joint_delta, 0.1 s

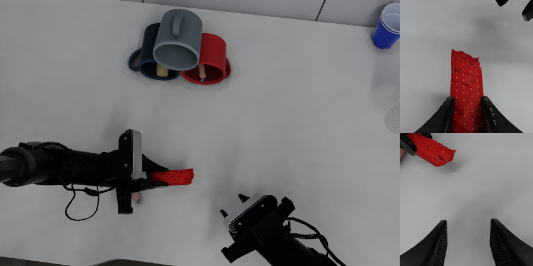R joints 41 100 -23 1 -31 -1, 242 -56 74, 52 55 -65, 72 -69 -1, 37. L joints -11 114 -40 86 -51 -23, 285 90 60, 13 -81 -58, -99 -15 0, 20. Camera 105 -9 874, 32 4 -95, 13 -99 0

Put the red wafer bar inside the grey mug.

R500500500500500500501 L481481546330513578497
